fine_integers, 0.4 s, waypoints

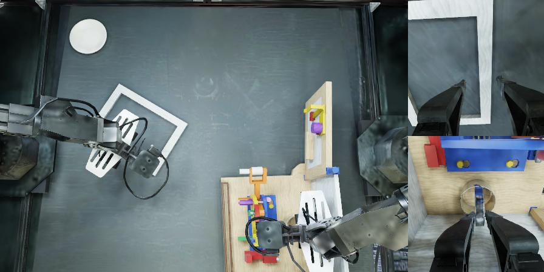R -166 -211 94, 0 2 -100, 100 6 0, 11. L 15 202 33, 0 -3 -100, -87 50 -1, 40. Camera -122 3 857, 20 0 -98, 1 -100 0
-16589,-21057,9367,-21438,-22706,-253,1124,1526,20174,3316,15580,-27036,427,3957

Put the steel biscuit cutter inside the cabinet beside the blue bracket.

-16556,-21463,8685,-21438,-22808,-219,0,1367,20947,2495,15697,-27155,-34,3802
